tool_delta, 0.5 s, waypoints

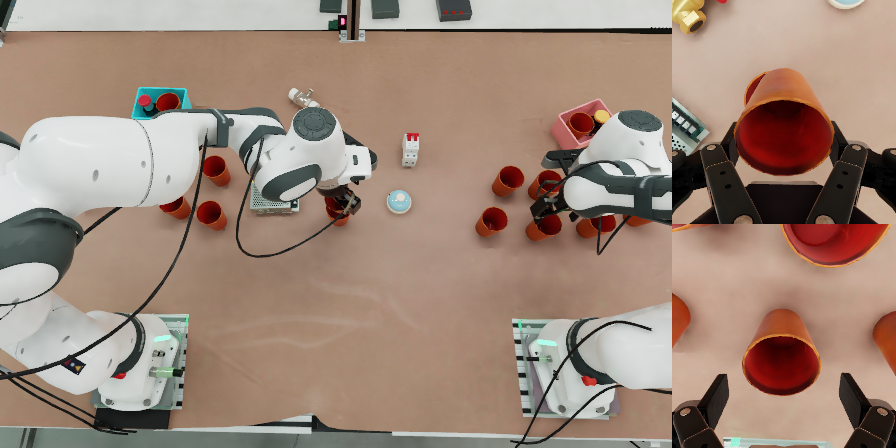R 537 965 337, 1 98 -18, 100 0 7, 88. L -7 911 371, 11 99 2, 75 -7 -66, 69. Camera 1061, -1 95 32, 100 1 0

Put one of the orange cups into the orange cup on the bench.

R503500506500501500501 L499491497500500500460
